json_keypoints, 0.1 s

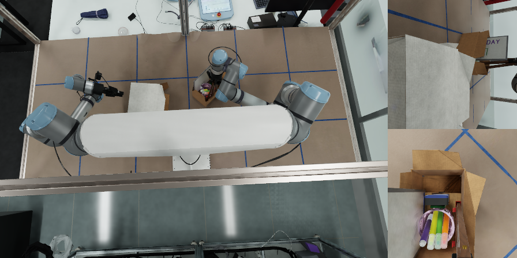R 420 -181 284, -1 1 -100, -72 -69 0, 14. L 390 431 252, -11 -88 -47, -6 -46 88, 37. Camera -189 -24 1645, 22 0 -98, -6 -100 -1
{"right": {"points": [421.4, -182.4, 404.5, 432.3, -169.6, 284.5, 407.9, -192.9, 284.5]}, "left": {"points": [402.8, 536.6, 307.5, 387.8, 418.2, 276.6, 391.3, 444.3, 226.5]}}

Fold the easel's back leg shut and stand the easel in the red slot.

{"right": {"points": [421.3, -182.1, 401.5, 427.4, -174.1, 281.5, 412.9, -188.0, 281.5]}, "left": {"points": [402.8, 536.7, 307.5, 387.8, 418.3, 276.5, 391.3, 444.3, 226.7]}}
